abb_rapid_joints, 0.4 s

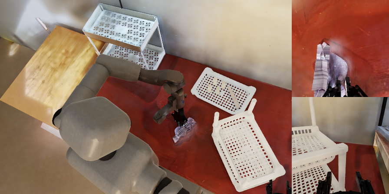R joints -54 44 36 -77 62 -31 60, 282 -518 125, 91 40 -9, 41 -91 0, 52. L joints -80 14 109 -76 4 -43 -56, 311 -34 23, -34 -21 -92, 15 95 -28, 10. Camera 0 -347 1240, 25 41 -88, 57 -80 -20
T_ROB_R: MoveAbsJ [-54.4,44.1,36.2,-77.2,62.2,-31.3,60.4], vmax, fine, tool0;
T_ROB_R: g_MoveTo 51.7;
T_ROB_L: MoveAbsJ [-79.7,13.5,108.7,-76.1,3.7,-42.8,-56.3], vmax, fine, tool0;
T_ROB_L: g_MoveTo 10.1;

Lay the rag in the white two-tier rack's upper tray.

T_ROB_R: g_MoveTo 52.0;
T_ROB_L: MoveAbsJ [-81.1,14.1,108.5,-77.8,2.0,-42.2,-57.4], vmax, fine, tool0;
T_ROB_L: g_MoveTo 0.0;
